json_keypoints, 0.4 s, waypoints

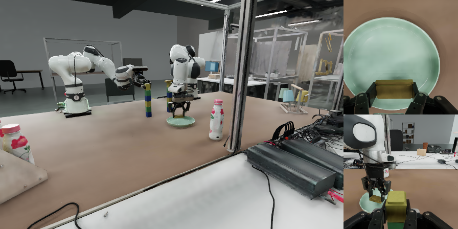R 324 -111 210, 96 0 -29, 1 -100 1, 32. L 538 4 42, -12 3 -99, -32 -95 0, 63. Camera 1441 -610 386, -81 51 -29, 53 85 0
{"right": {"points": [209.2, -111.2, 245.1, 323.9, -84.9, 210.0, 324.2, -136.8, 210.4]}, "left": {"points": [551.8, 0.1, 160.8, 524.9, -35.2, 41.8, 551.1, 43.6, 41.5]}}

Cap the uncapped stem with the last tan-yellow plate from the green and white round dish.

{"right": {"points": [209.3, -110.6, 241.3, 324.0, -100.1, 206.1, 324.0, -120.6, 206.2]}, "left": {"points": [487.9, -36.8, 311.2, 463.6, -55.6, 193.3, 470.7, -13.8, 192.8]}}
